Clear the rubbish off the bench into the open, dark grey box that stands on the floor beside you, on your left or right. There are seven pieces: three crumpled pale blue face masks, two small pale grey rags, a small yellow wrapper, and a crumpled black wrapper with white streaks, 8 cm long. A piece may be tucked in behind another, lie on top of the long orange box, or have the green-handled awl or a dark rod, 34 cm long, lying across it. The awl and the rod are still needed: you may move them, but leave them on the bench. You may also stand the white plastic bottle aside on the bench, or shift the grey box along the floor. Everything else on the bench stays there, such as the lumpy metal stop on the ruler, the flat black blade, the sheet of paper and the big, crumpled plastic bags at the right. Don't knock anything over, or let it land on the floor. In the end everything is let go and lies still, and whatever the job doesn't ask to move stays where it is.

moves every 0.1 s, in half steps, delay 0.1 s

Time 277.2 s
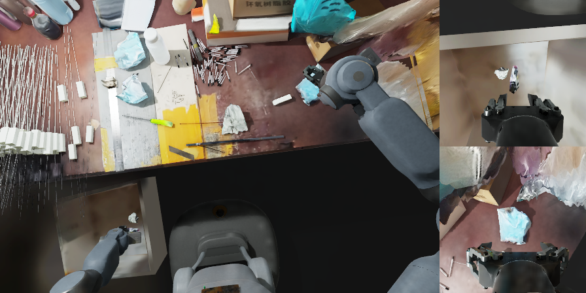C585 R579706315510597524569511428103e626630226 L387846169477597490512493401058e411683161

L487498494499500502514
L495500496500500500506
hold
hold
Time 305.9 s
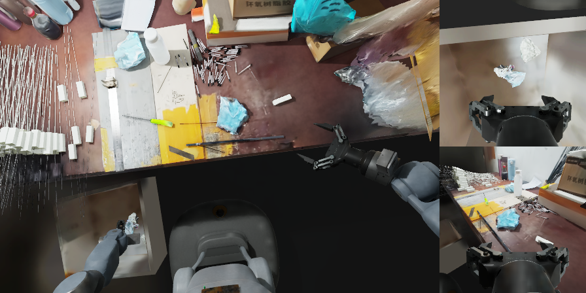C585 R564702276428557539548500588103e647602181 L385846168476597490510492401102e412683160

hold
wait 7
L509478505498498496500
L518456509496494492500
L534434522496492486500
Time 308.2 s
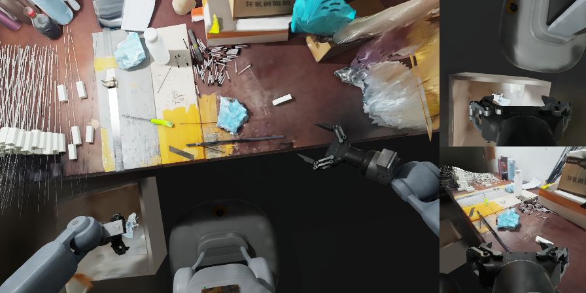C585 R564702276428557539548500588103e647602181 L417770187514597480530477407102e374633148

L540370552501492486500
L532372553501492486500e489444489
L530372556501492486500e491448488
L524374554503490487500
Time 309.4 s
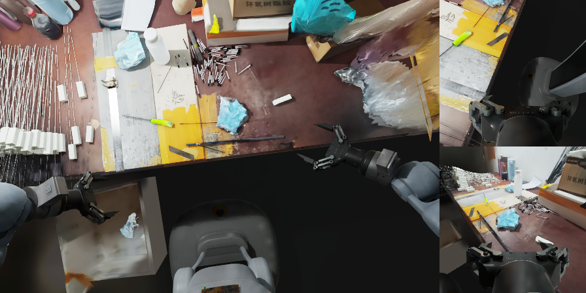C585 R564702276428557539548500588103e647602181 L428705237544590507548484414102e371617148

L483496644523476493500e513594538
L482502643522476495500e518600545
L482506639519474495500
L481502640519474495500
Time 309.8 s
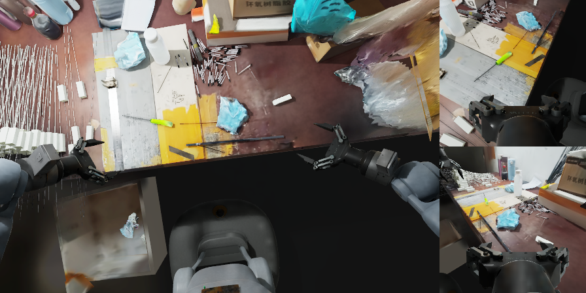C585 R564702276428557539548500588103e647602181 L425706267543585529562495422102e374635158

L482500643519476495500
L480502642517476498500
L481502640514474498500
L482502639514474498500
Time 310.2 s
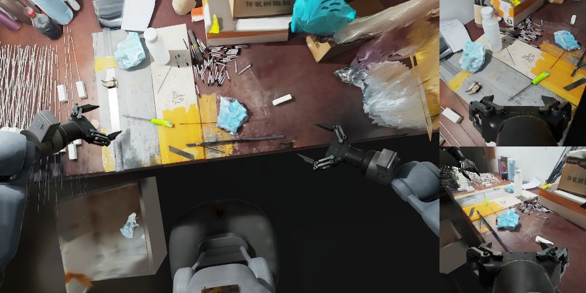C585 R564702276428557539548500588103e647602181 L422706297538579548575504434102e380647172

L482502639513474500500
L482504636507474501500e522478599
L479504636504476501500e531476606
L479502611502482501500
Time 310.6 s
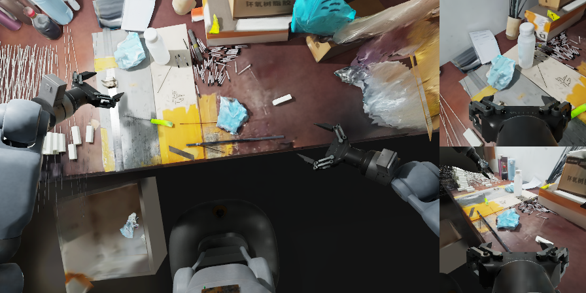C585 R564702276428557539548500588103e647602181 L419707326528576559586509449102e386648189

L484504582498486499500
L485502542500490500500
L492500514
hold
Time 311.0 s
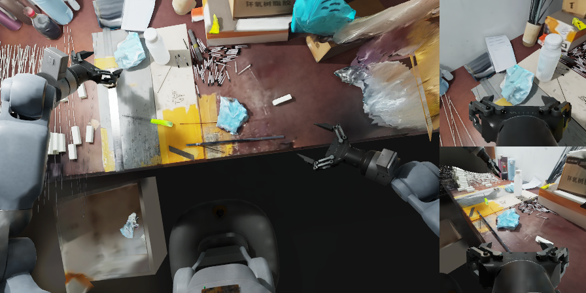C585 R564702276428557539548500588103e647602181 L417707336524576561589509455102e392647201

hold
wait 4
L518514532
L535528563
L549546574
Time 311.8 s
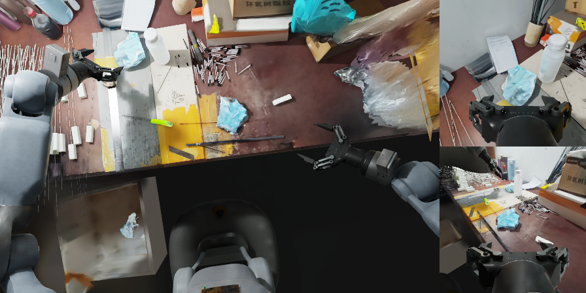C585 R564702276428557539548500588103e647602181 L421709343524575561589509454102e396647206

L534558573
L516574548
L503584525
L491582511
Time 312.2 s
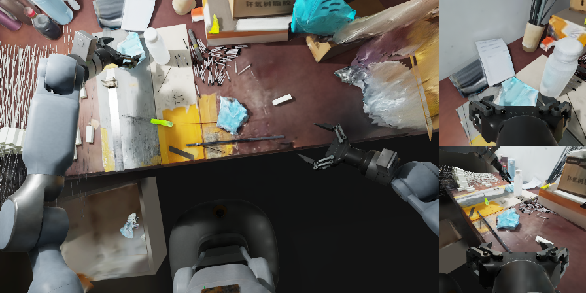C585 R564702276428557539548500588103e647602181 L427722354525575562588509454102e409648219

L498572509
L496534502497500500478
L490506490497500500478
L491488493500500500462
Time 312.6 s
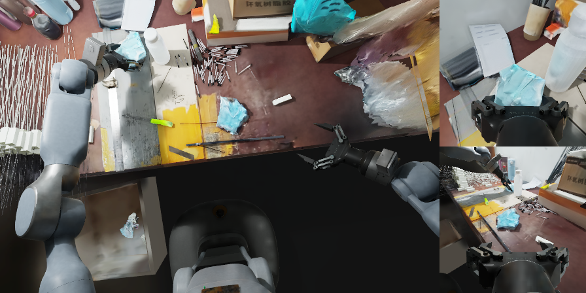C585 R564702276428557539548500588103e647602181 L426730354524576561589508454085e415649222

L499492494500500500473
L505498497500500500461
L504500498500500500473
L501502498500500500482
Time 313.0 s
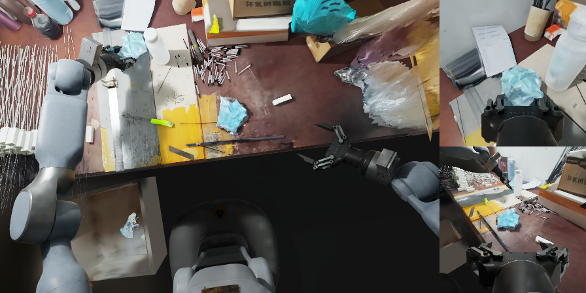C585 R564702276428557539548500588103e647602181 L426729354524576561589508454055e413649221

L501502498500500500482
L501502498500500500482
hold
L500498500
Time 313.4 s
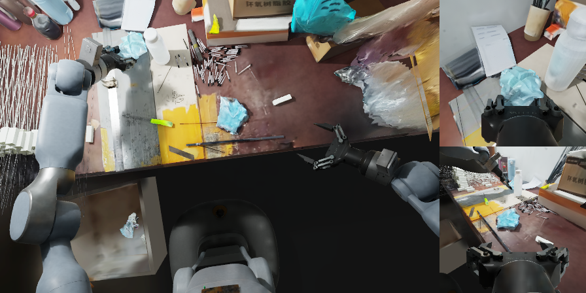C585 R564702276428557539548500588103e647602181 L426729354524576561589508454055e412649220

L498470496
L495444491498498499490
L497420485501502498490
L502410478504508498490
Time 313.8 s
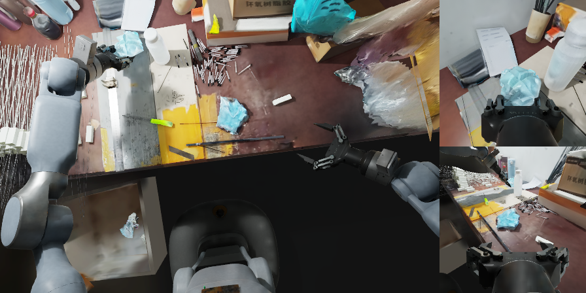C585 R564702276428557539548500588103e647602181 L424721351524576560589507455055e407648217

L503428474504510498490
L504452472503512500490
L509478482500508500490e477484487
L505494494e490488497
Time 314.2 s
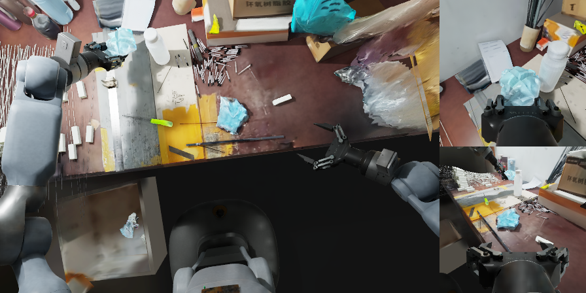C585 R564702276428557539548500588103e647602181 L423710346528575559586507450055e399645212

L504498501
hold
hold
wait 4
L494484465500510500505
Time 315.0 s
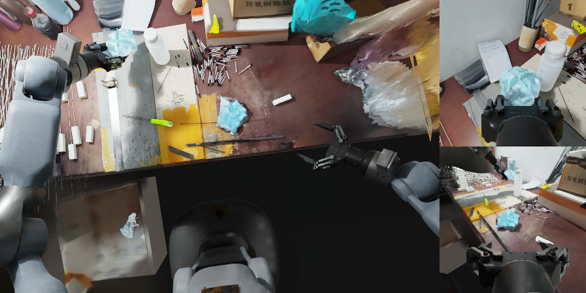C585 R564702276428557539548500588103e647602181 L424710346528575559586508450055e396643209

L487468429500520500500
L474472393496524505500
L485482374493528505500
L487490365489530507500
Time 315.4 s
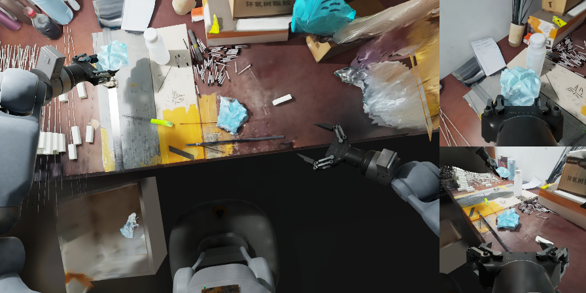C585 R564702276428557539548500588103e647602181 L419704326536577552577507436055e386639198

L482494364487526507500
L484496365485524509500
L479502364486522512500
L481502366483522512500
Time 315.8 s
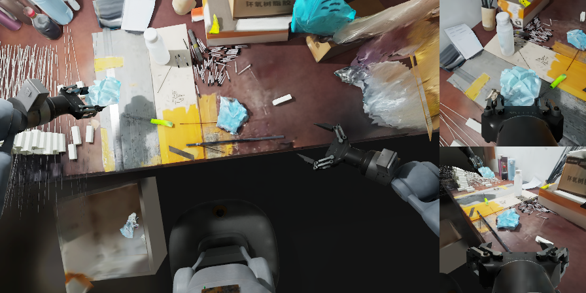C585 R564702276428557539548500588103e647602181 L414703298538584538565505424055e376631181

L481504363483520512500
L481502366483520512500
L481508363479520514500
L487512365479518514500
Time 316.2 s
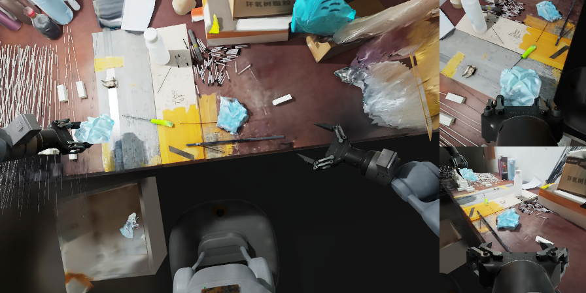C585 R564702276428557539548500588103e647602181 L408705269534592520553499415055e371622166

L487510365480518515500
L489516362478520515500
L495520361478520515500
L499524362478520515500
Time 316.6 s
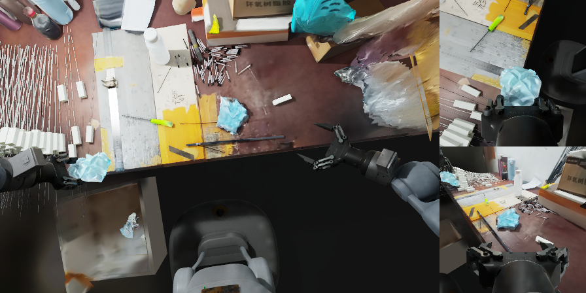C585 R564702276428557539548500588103e647602181 L404707241524597502543491410055e370615155

L500526360476520514500
L505530361474520513500
L505532361474520513500
L506538363476520511500
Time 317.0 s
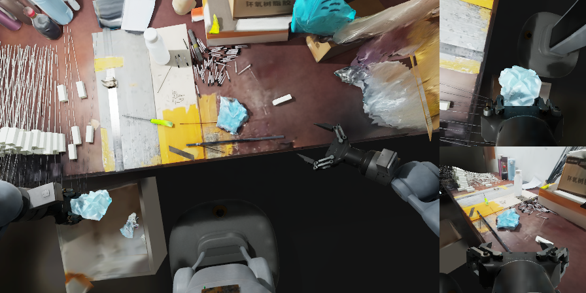C585 R564702276428557539548500588103e647602181 L403713216514598485533481407055e370610147

L505544364476520511500
L502558372479520511500
L501568379480520510500
L495584389483518509500
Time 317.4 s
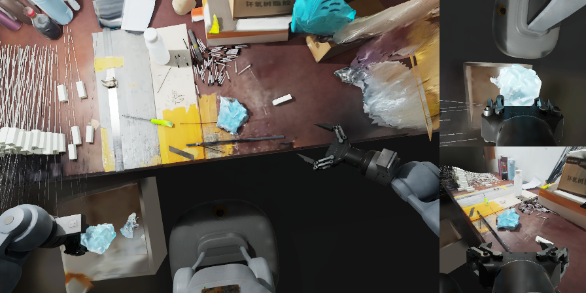C585 R564702276428557539548500588103e647602181 L402725186500594467521468408055e370608144

L493598405489516507500
L489612423493512505500
L485620438496508505500
L481628457501504506500
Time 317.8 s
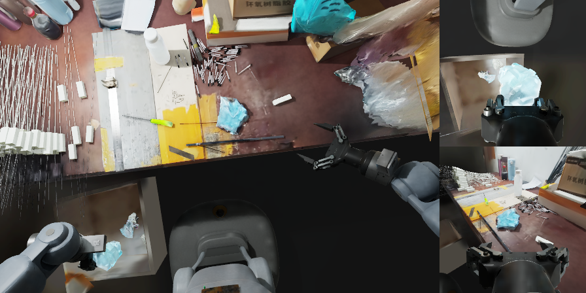C585 R564702276428557539548500588103e647602181 L401748172493593464513465407055e370615148

L473632469502502507500e510584510
L472632481505502507500e517594501
L475640483508502506500
L472638483508502506500
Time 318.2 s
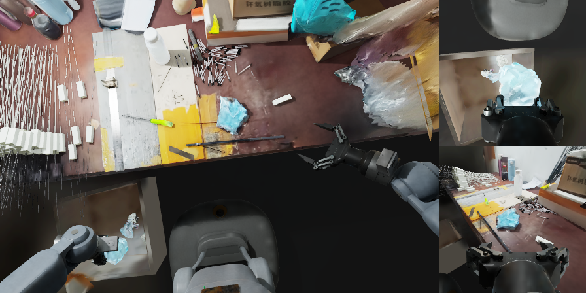C585 R564702276428557539548500588103e647602181 L397776169488595470512471405055e373631151

L469634494508502506500
L466634488505500507500
L467634490508500506500
L463632489508500506500e559598493
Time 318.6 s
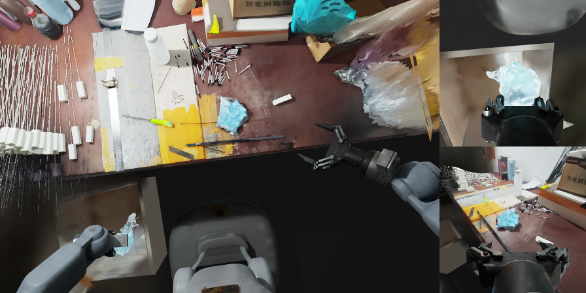C585 R564702276428557539548500588103e647602181 L393804170486596477511479403055e382651154

L464632484507500508500e570602492
L466622486508498509500
L464612484507500508500
L463596489507500511500
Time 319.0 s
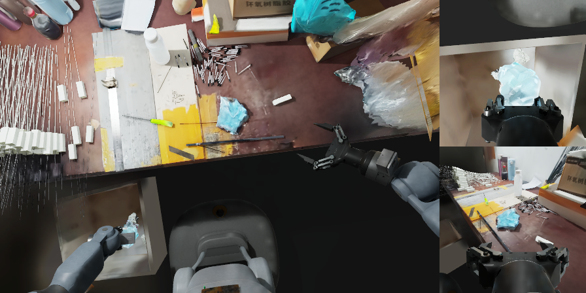C585 R564702276428557539548500588103e647602181 L390831170483597484511486402055e396670155

L463584489507500513500
L470564489505502509540
L472546491504502508540
L472520493502500507539
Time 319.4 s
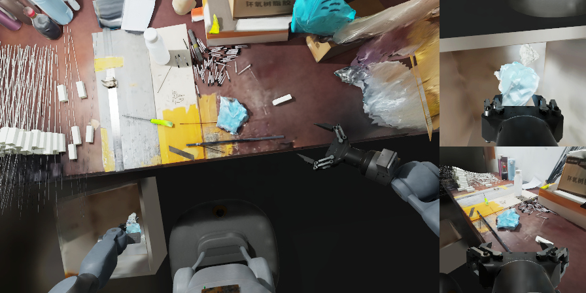C585 R564702276428557539548500588103e647602181 L386845169478597490510492401083e410682158

L485504493499500504520
L492498497499500502508
hold
hold
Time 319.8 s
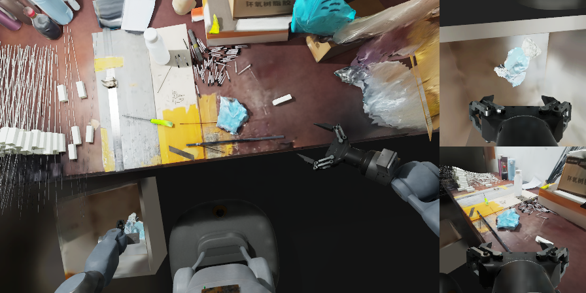C585 R564702276428557539548500588103e647602181 L385846169476597490511492401102e413684160

hold
hold
hold
hold
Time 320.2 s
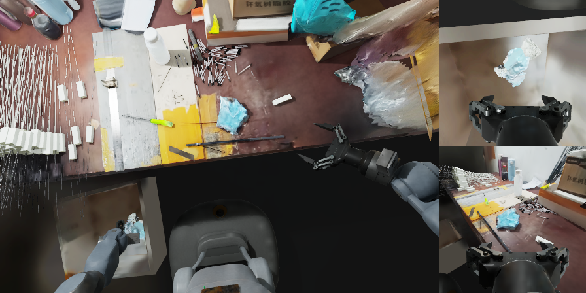C585 R564702276428557539548500588103e647602181 L385846168476597490511492401102e413684160

hold
hold
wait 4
L509478505500496497500
L518458509499492492500
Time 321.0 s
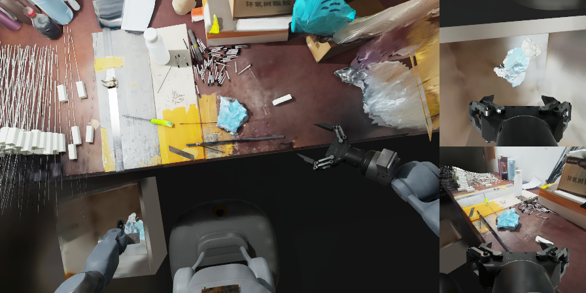C585 R564702276428557539548500588103e647602181 L385844169476596489512491401102e409681158

L539436518498490486500
L558424523496488482500
L571408533498486480500
L572394534498484483500
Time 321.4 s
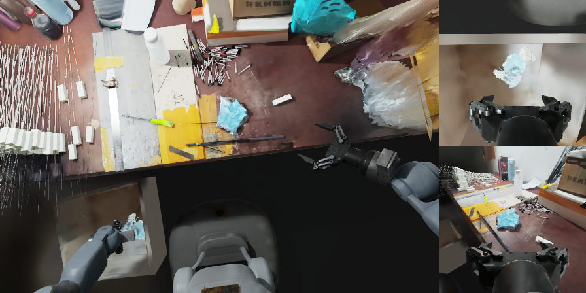C585 R564702276428557539548500588103e647602181 L390827172486598484521487403102e394668154

L577384535499484482500
L580380535500484480500
L575378534501484483500e458430467
L575378534499484482500e466434468
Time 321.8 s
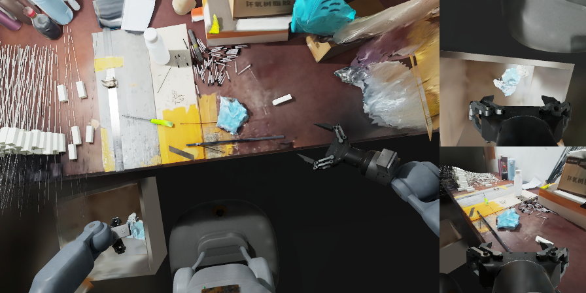C585 R564702276428557539548500588103e647602181 L402802178499598482532483407102e382652149

L574378535500482480500
L560376540502482481500
L556374539500484480500
L550374540499484482500
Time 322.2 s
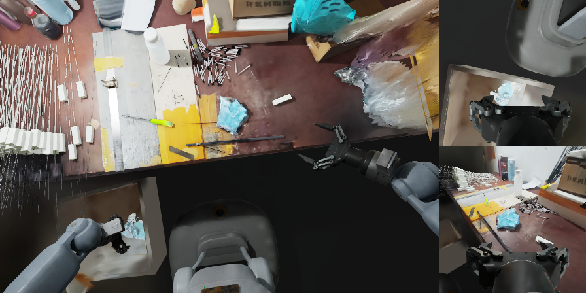C585 R564702276428557539548500588103e647602181 L415776186515597482542477412102e375637145

L545374543501484483500
L541374545501484483500
L533374549502482484500
L529374553505482484500
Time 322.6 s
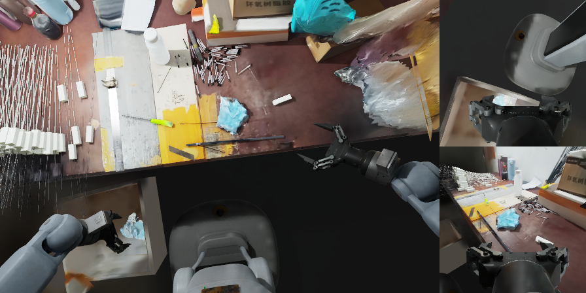C585 R564702276428557539548500588103e647602181 L423749195530594485551471419102e371620145

L522376556507482485500
L518376558508480486500
L522380563513478487500
L528384565516478487500
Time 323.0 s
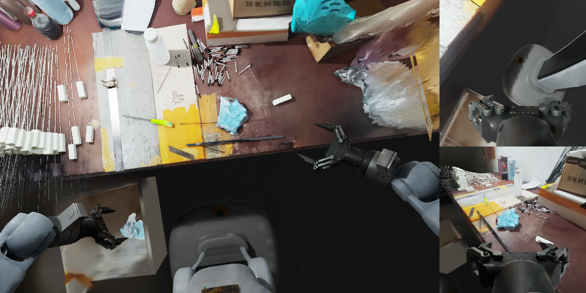C585 R564702276428557539548500588103e647602181 L427723208542591496561469427102e371600145

L549400574520478485500e515410507
L566418585524476486500e512440507
L585450577520476488500
L595470580519476489500
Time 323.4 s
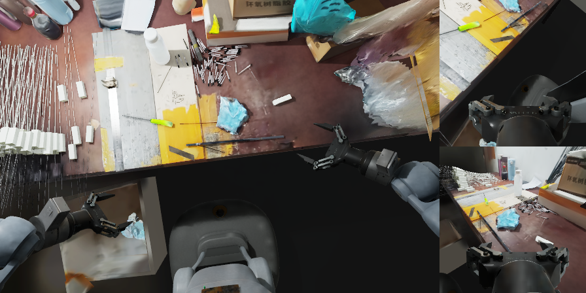C585 R564702276428557539548500588103e647602181 L439706225548585519571474435102e372592145

L597486577517478491500
L591496569513480493500
L586498562509482495500
L583496563508482499500
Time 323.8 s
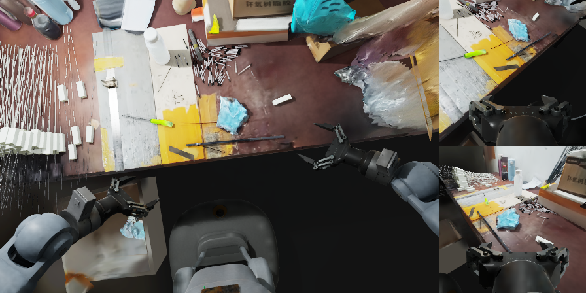C585 R564702276428557539548500588103e647602181 L457705240547581534580477445102e371612147

L581496561506484499500
L581496561504486501500
L575496567502486507500
L580498560499488507500
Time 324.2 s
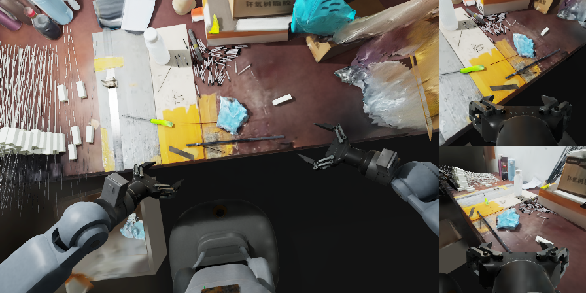C585 R564702276428557539548500588103e647602181 L473706253540582542587480456102e374632164

L576500568500490510500
L581506566496488512500
L586502575495486516500
L591504579494484518500e608532667
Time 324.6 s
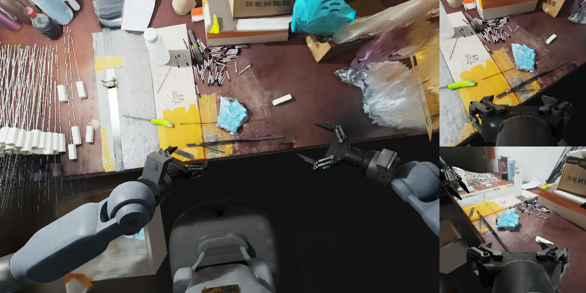C585 R564702276428557539548500588103e647602181 L490706267528586543593488464102e388644193

L594504584495484519500e624504663
L592506590496484522500
L576508572496486515500
L554508558497488510500e582468574
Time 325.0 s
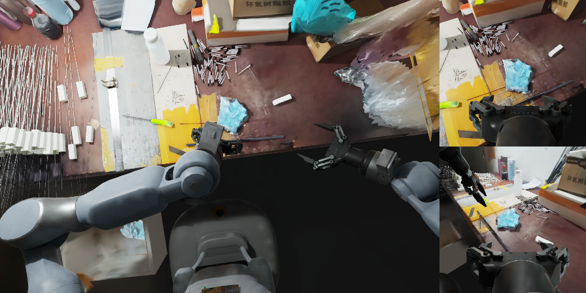C585 R564702276428557539548500588103e647602181 L510707283513590542597498474102e410647220

L521508532498492506500e538466542
L503500515
L494504501
hold
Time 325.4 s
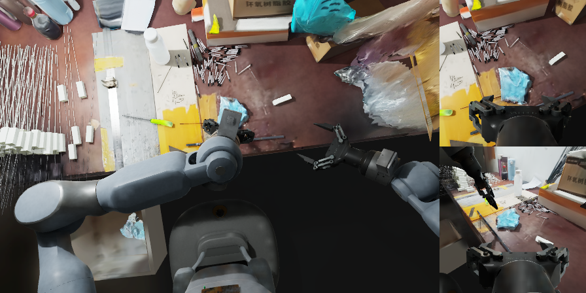C585 R564702276428557539548500588103e647602181 L513707287509590542597500477102e419644227

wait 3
L507522526
L516544554
L517566559e535490523
L512578555e534484524
